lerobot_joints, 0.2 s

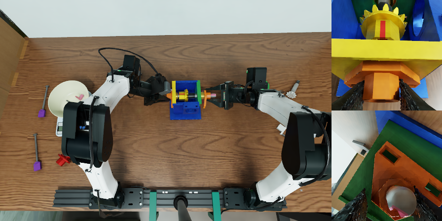R joints 1 109 59 -10 -56 85, 392 -113 91, 28 83 -49, -83 -4 -55, 40. L joints -9 117 79 -39 52 74, 386 59 96, 2 -80 -60, -100 -3 0, 27. Camera 68 33 799, 34 4 -94, 0 -100 -4
{"right_j1.pos": 0.7, "right_j2.pos": 109.5, "right_j3.pos": 58.6, "right_j4.pos": -10.1, "right_j5.pos": -55.9, "right_j6.pos": 84.8, "right_grip.pos": 44, "left_j1.pos": -9.0, "left_j2.pos": 116.8, "left_j3.pos": 78.8, "left_j4.pos": -39.1, "left_j5.pos": 52.3, "left_j6.pos": 74.2, "left_grip.pos": 29}

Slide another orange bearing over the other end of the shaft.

{"right_j1.pos": -0.1, "right_j2.pos": 111.5, "right_j3.pos": 60.2, "right_j4.pos": -12.3, "right_j5.pos": -58.5, "right_j6.pos": 83.5, "right_grip.pos": 44, "left_j1.pos": -9.0, "left_j2.pos": 116.8, "left_j3.pos": 78.8, "left_j4.pos": -39.1, "left_j5.pos": 52.3, "left_j6.pos": 74.2, "left_grip.pos": 0}
